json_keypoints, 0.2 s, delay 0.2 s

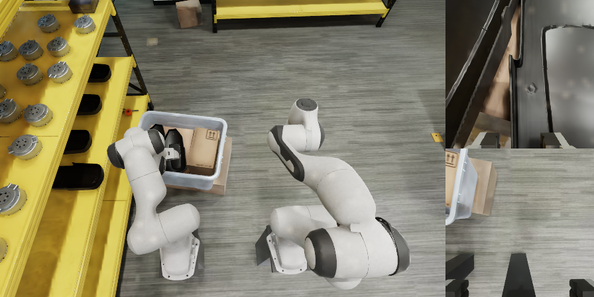R 325 -253 315, -1 -1 -100, -1 -100 2, 78. L 532 392 -162, 26 -1 -97, 10 -99 4, 31. Camera -196 50 1261, 49 -2 -87, -5 -100 -1
{"right": {"points": [325.9, -251.6, 435.4, 325.4, -204.6, 314.6, 324.3, -302.2, 316.1]}, "left": {"points": [501.1, 393.6, -45.7, 534.5, 367.2, -160.7, 529.5, 417.4, -162.6]}}

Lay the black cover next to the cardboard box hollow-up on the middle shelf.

{"left": {"points": [504.4, 393.5, -58.7, 540.0, 367.5, -173.1, 534.7, 417.6, -175.0]}}
